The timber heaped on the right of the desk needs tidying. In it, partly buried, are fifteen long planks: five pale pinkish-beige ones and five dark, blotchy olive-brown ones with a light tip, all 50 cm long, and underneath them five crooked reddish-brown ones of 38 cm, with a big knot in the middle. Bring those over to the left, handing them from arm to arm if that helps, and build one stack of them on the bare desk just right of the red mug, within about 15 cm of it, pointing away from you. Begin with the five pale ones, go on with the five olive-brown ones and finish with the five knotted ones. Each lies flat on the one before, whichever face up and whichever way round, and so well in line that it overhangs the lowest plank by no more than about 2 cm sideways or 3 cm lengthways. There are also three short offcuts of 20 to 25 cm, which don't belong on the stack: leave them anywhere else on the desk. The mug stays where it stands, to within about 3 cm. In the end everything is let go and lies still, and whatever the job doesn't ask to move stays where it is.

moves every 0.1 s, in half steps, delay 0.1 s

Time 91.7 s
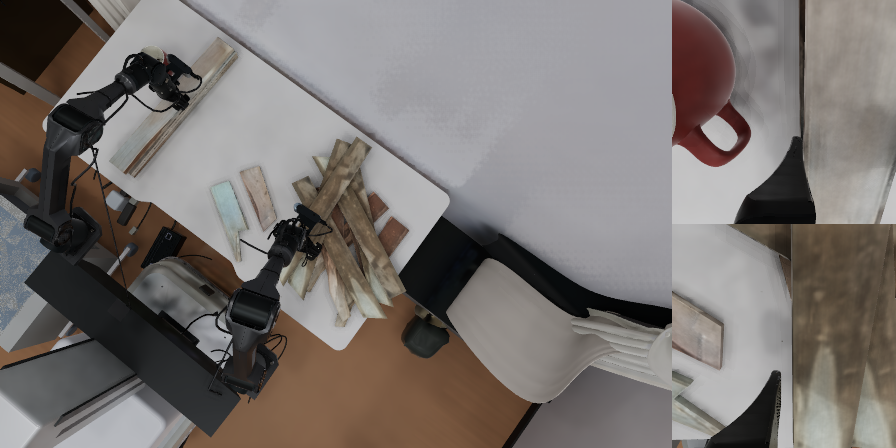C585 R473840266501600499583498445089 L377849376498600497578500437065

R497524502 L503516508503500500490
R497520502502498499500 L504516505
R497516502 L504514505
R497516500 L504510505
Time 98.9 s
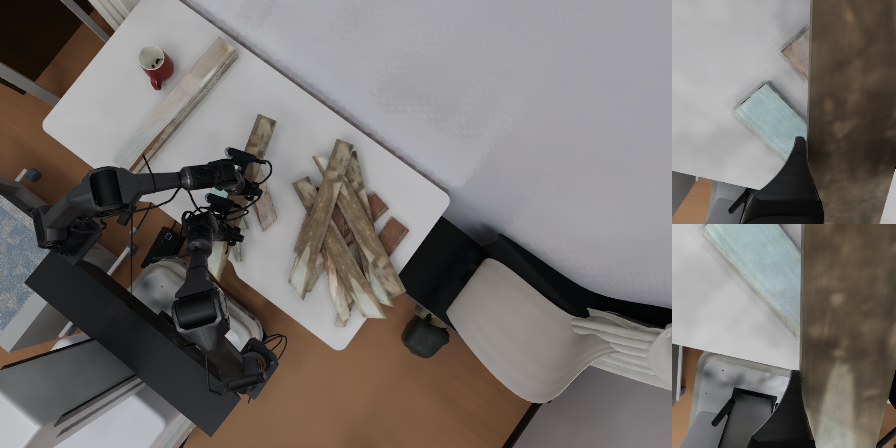C585 R420832272501600498594499467062 L431833303499600499594501466060

L500500500
L500500500
L500500500
R499500498500500503538
R499500498500500503538
R499502498498500501532
R502506496497500500513 L503496500
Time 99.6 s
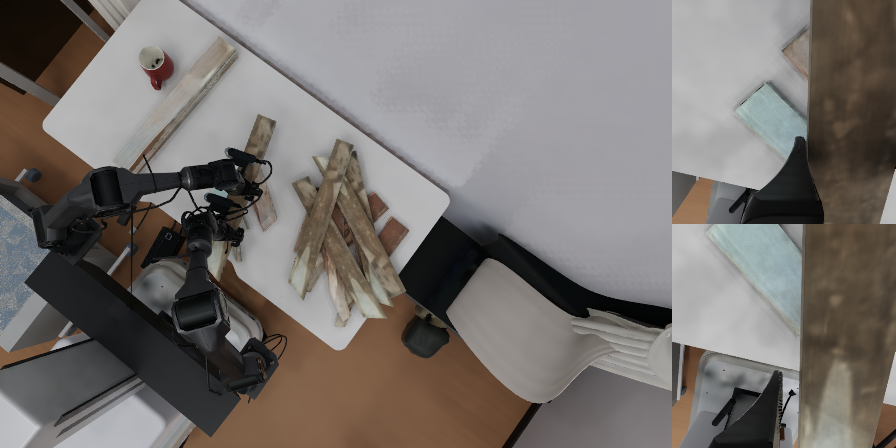C585 R420831273500600499595500468098 L431834303498600499594501466060

R502508493 L503496500
R502508493 L503496500
R501508494
R502508493
R504494495
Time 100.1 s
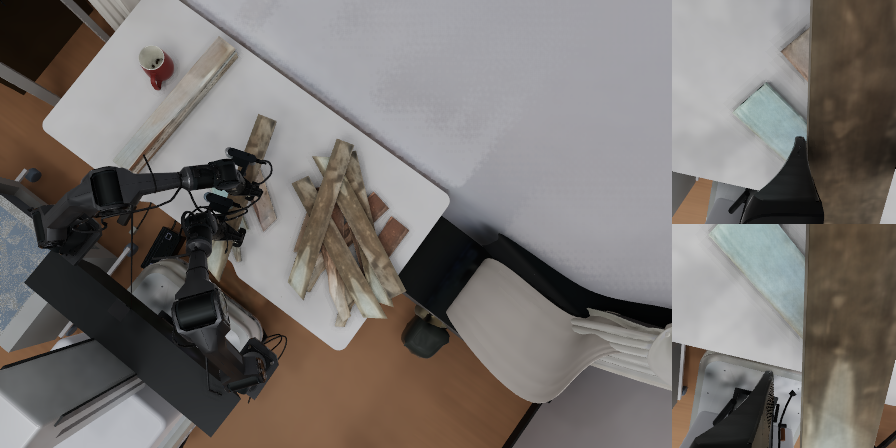C585 R420832273500600499595499468099 L431833303499600499594501466060

R506480495 L498498501
R526470491 L489500516
R543460488 L478502531500504500490
R582474479 L454506562500508500490
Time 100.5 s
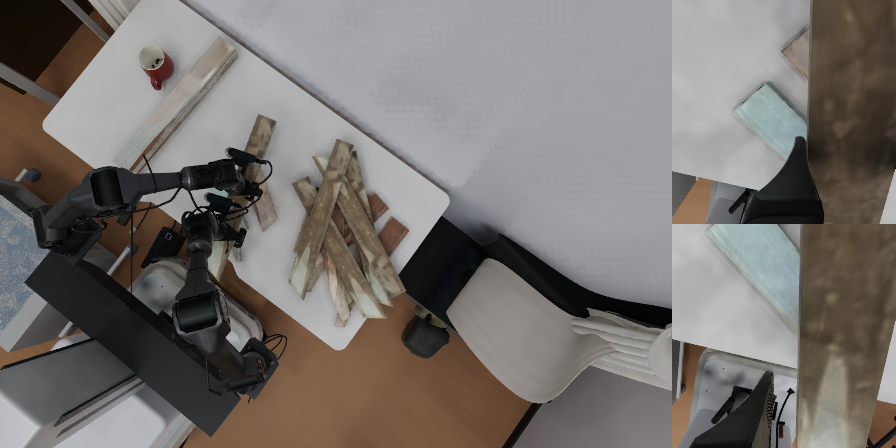C585 R422829272500600499595500468099 L430834304498600498594502466060

R610494467 L436508591502512499490
R631514461 L422508616502516499490
R640524463502500499500 L417508625503518498490
R640526467 L412508629504520499490
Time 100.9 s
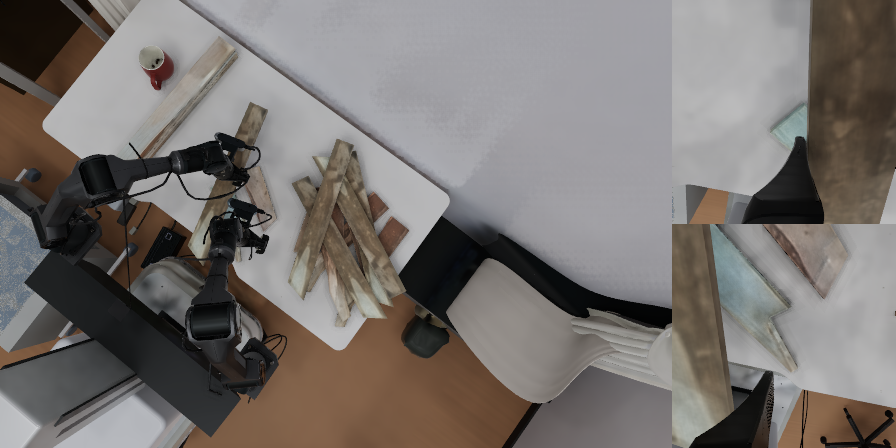C585 R442830266500600496594499467099 L419836319497600498592502460060

R642528469505498496500 L411508627504520499490
R642526469505496496500 L411508627503522500490
R640528467 L409508629503522500490
R623528467 L406510628504522502490
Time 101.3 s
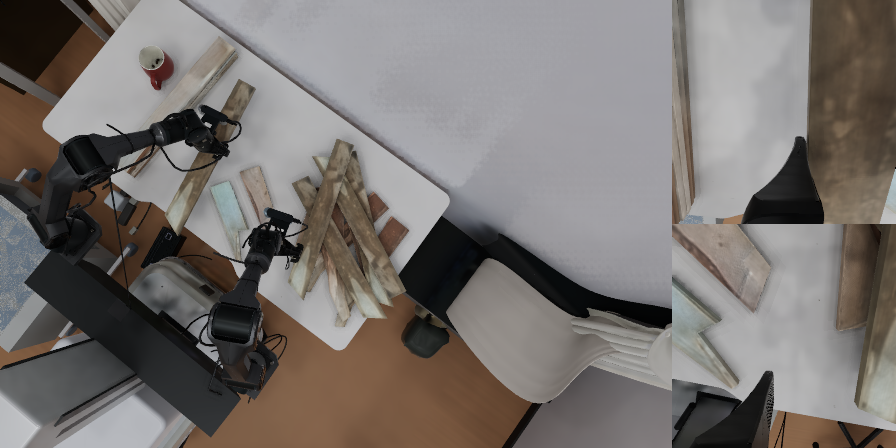C585 R465834261500600499594499467099 L405837339498600497588501452060

R604528469 L406512628504522502490
R567520480 L408516627504522502490
R542512489 L405516627502522503490
R520504500 L409516616502520503490
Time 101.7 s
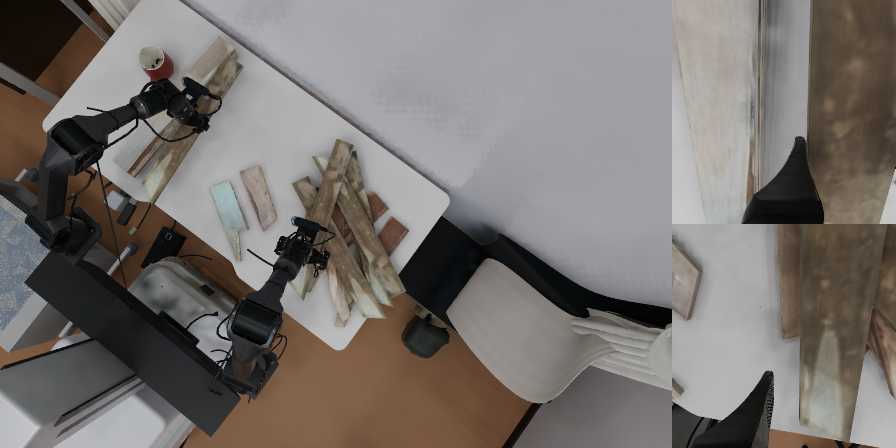C585 R478837256500600498595499468099 L391839360499600500583500444060

R511500504 L415514607501520504490
R508500507 L432512576499516506490
R505500506 L447510552498512504490
R505500506 L468506524498508504490
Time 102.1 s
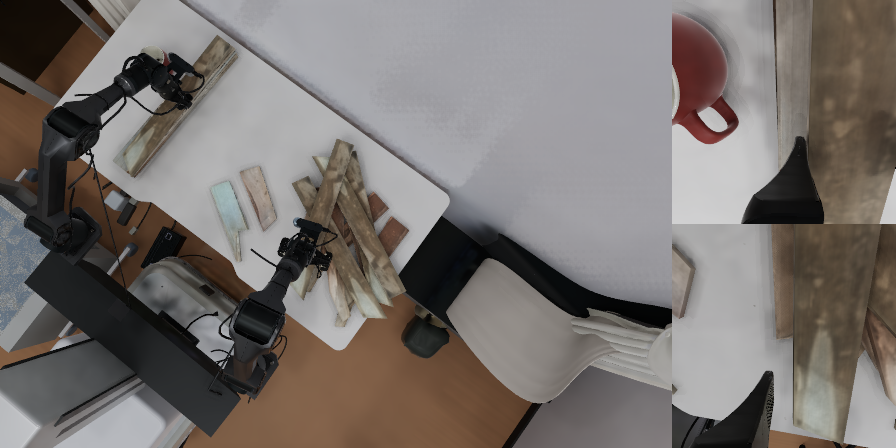C585 R479838256500600498595499469099 L380841376499600501579501438060

R505500506 L483504508498506504490
R504500505 L488504501
R502500503 L490504500
L492504499
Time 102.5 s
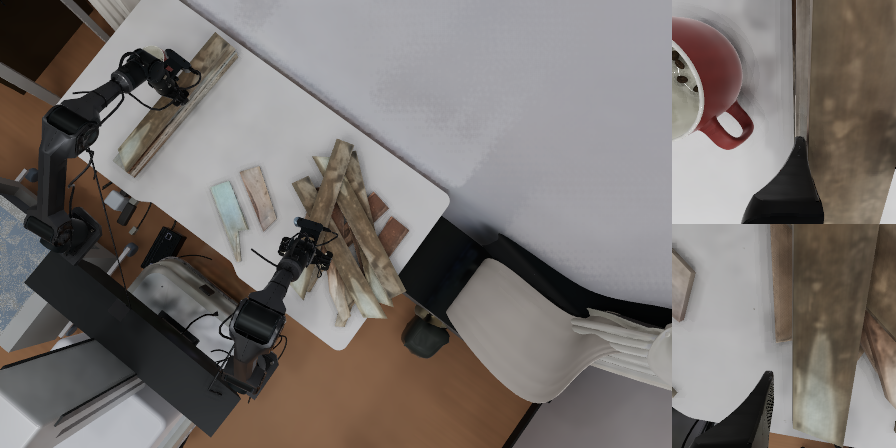C585 R479838256500600499595499468099 L379841377499600500578501438060

L492504499
L492502499
L493502500
L496500501
